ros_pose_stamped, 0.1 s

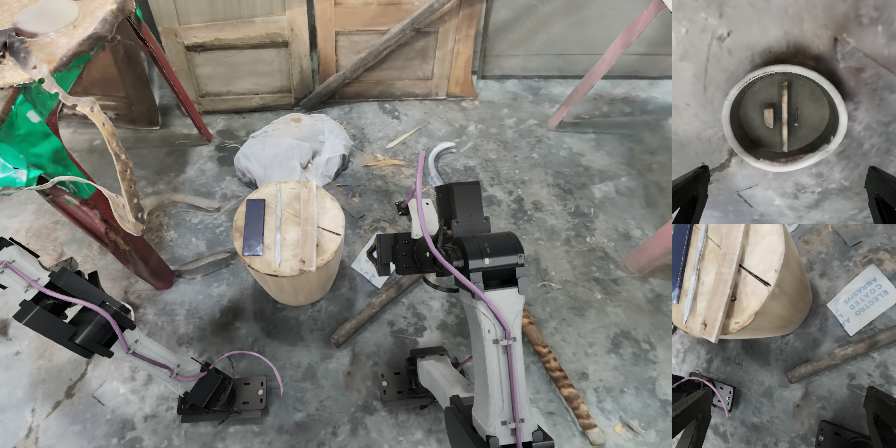R 175 -154 358, 44 42 -79, 19 -91 -38, 89. L 205 553 123, -2 -3 -100, 43 -90 2, 89. Camera -127 -43 968, 52 -1 -85, -6 -100 -2
right_pose: {position: {x: 0.1749, y: -0.1540, z: 0.3581}, orientation: {x: -0.945, y: -0.045, z: -0.244, w: 0.213}}
right_gripper: {position: 0.0893}
left_pose: {position: {x: 0.2054, y: 0.5530, z: 0.1234}, orientation: {x: 0.975, y: 0.220, z: -0.011, w: 0.011}}
left_gripper: {position: 0.0892}

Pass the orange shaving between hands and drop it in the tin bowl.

right_pose: {position: {x: 0.1749, y: -0.1538, z: 0.3582}, orientation: {x: -0.945, y: -0.045, z: -0.244, w: 0.213}}
left_pose: {position: {x: 0.2055, y: 0.5535, z: 0.1396}, orientation: {x: 0.976, y: 0.220, z: 0.004, w: -0.001}}
left_gripper: {position: 0.0896}
